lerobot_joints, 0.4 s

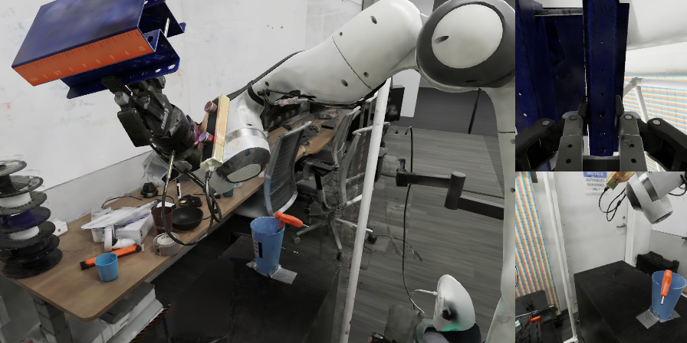R joints -21 19 22 -113 120 66 -16, 591 208 535, 0 69 72, -34 68 -65, 27. Camera 192 527 581, 45 -81 -37, -88 -48 0
{"j1.pos": -21.0, "j2.pos": 19.4, "j3.pos": 21.7, "j4.pos": -113.5, "j5.pos": 120.3, "j6.pos": 65.6, "j7.pos": -15.9, "grip.pos": 30}

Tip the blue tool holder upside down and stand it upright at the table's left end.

{"j1.pos": -19.3, "j2.pos": 8.6, "j3.pos": 16.7, "j4.pos": -116.5, "j5.pos": 98.9, "j6.pos": 81.6, "j7.pos": -20.6, "grip.pos": 0}
